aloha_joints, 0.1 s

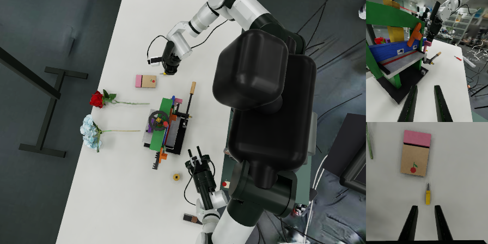R joints -63 -63 82 -79 -66 34 -64, 393 -295 72, 25 9 -97, 34 -94 0, 31. L joints -24 59 -85 -93 48 -44 101, 168 106 123, 47 -85 -26, -84 -52 17, 30. Camera 198 234 1250, 5 -22 -97, -98 -22 0
[-0.427, 1.031, -1.478, -1.615, 0.837, -0.765, 1.763, 0.35, -1.098, -1.098, 1.435, -1.385, -1.158, 0.586, -1.110, 0.35]

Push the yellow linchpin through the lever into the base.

[-0.427, 1.031, -1.478, -1.615, 0.837, -0.765, 1.763, 0.35, -1.100, -1.080, 1.428, -1.352, -1.163, 0.594, -1.081, 0.37]
